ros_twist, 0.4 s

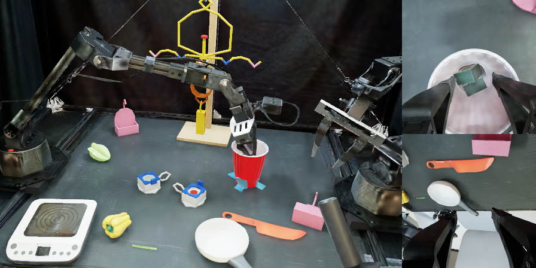R -83 -293 190, -18 40 -90, -37 -87 -32, 43. L 77 -149 92, 0 -44 -90, -100 1 -1, 45. Camera -808 -98 618, 88 9 -47, 12 -99 4

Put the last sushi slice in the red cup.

right_twist: {linear: {x: 0.000, y: 0.000, z: 0.000}, angular: {x: 0.00, y: 0.00, z: 0.00}}
right_gripper: {position: 0.043}
left_twist: {linear: {x: 0.001, y: 0.044, z: 0.081}, angular: {x: 0.00, y: 0.00, z: 0.00}}
left_gripper: {position: 0.045}
